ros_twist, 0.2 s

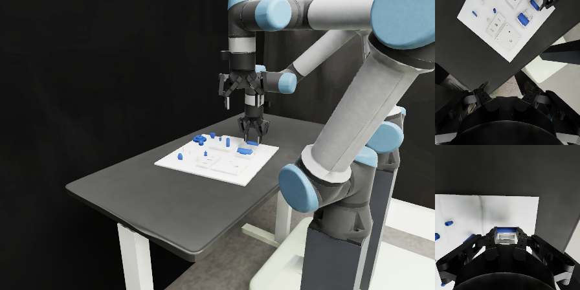R 459 -59 57, 0 0 -100, -99 -16 0, 45. L 326 254 288, -4 1 -100, -67 -74 2, 85. Camera -154 1055 527, 54 -76 -37, -81 -58 0

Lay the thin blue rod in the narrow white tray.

right_twist: {linear: {x: -0.004, y: 0.023, z: -0.001}, angular: {x: 0.00, y: 0.00, z: 0.00}}
right_gripper: {position: 0.005}
left_twist: {linear: {x: 0.000, y: 0.000, z: 0.000}, angular: {x: 0.00, y: 0.00, z: 0.00}}
left_gripper: {position: 0.085}
